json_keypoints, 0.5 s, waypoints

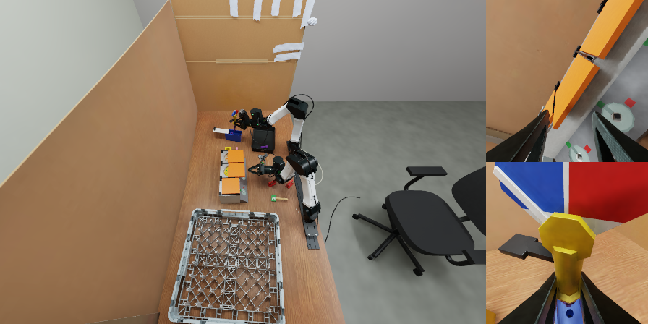R 433 -423 181, 90 -34 -26, -35 -94 -1, 23. L 333 -36 120, 100 -6 -6, -8 -48 -88, 47. Camera 379 622 1060, 0 -61 -79, -100 0 0
{"right": {"points": [324.8, -382.2, 212.9, 440.9, -402.4, 181.5, 425.7, -442.9, 181.1]}, "left": {"points": [213.6, -29.2, 127.3, 330.3, -51.9, 90.3, 335.9, -20.0, 148.8]}}

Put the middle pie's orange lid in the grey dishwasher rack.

{"right": {"points": [324.7, -382.3, 212.6, 436.7, -413.5, 181.2, 429.6, -432.2, 181.0]}, "left": {"points": [261.3, -31.6, 126.3, 378.4, -38.7, 83.9, 383.2, -38.4, 152.0]}}
